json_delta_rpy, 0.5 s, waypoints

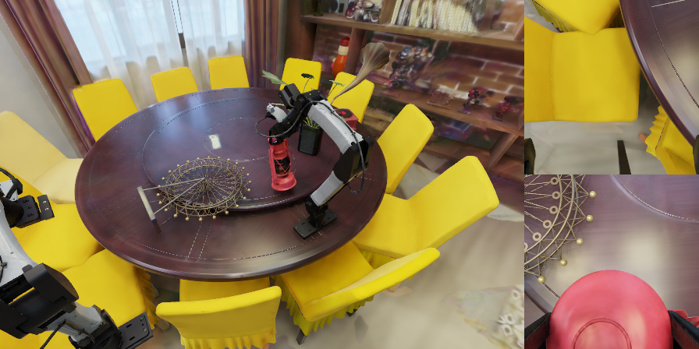R 256 -368 315, 53 15 -84, 27 -96 0, 68. L 270 449 330, 50 3 -86, 3 -100 -2, 98. Camera -424 159 861, 63 -42 -65, -56 -83 0

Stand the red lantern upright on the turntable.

{"right": {"position": {"x": 12.5, "y": -58.4, "z": 2.6}, "rotation": {"roll": 1.5, "pitch": -3.5, "yaw": 4.2}, "grip": 0.65}, "left": {"position": {"x": 0.0, "y": 0.0, "z": 0.1}}}
